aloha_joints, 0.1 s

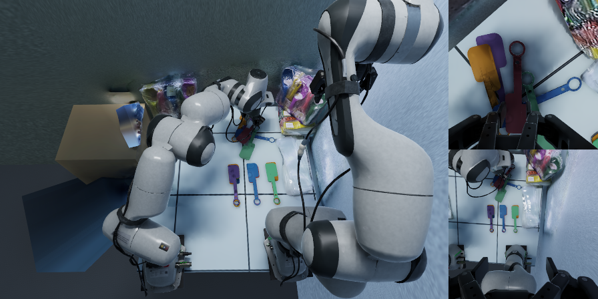R joints -5 -36 -4 -99 -2 63 -9, 271 -321 614, 0 0 -100, 0 -100 0, 90. L joints -29 44 -11 -84 10 126 -1, 574 -172 71, -1 0 -100, -66 -75 0, 36. Camera -171 4 1183, 48 -2 -88, -7 -100 -1
[-0.502, 0.765, -0.193, -1.458, 0.173, 2.192, -0.022, 0.40, -0.086, -0.621, -0.070, -1.732, -0.040, 1.095, -0.163, 1.00]

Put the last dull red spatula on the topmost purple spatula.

[-0.510, 0.813, -0.188, -1.398, 0.175, 2.180, -0.027, 0.32, -0.086, -0.621, -0.070, -1.732, -0.040, 1.095, -0.163, 1.00]
